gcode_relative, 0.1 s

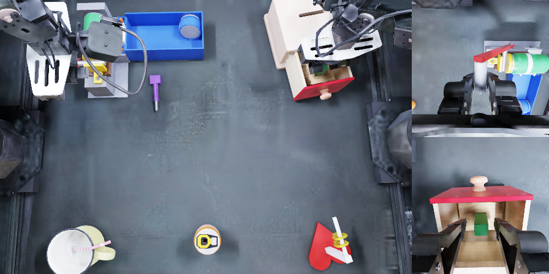R 162 -259 78, 0 0 -100, -15 99 0, 39. L 115 240 192, 0 0 -100, 100 2 0, 16. Camera -108 3 744, 18 0 -98, -2 -100 0

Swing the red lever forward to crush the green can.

T1 G91 G1 X0.0 Y0.0 Z0.0 A0.0 B0.0 C0.0 S39.9
T2 G91 G1 X6.6 Y-0.3 Z2.9 A0.0 B0.0 C0.0 S0.0
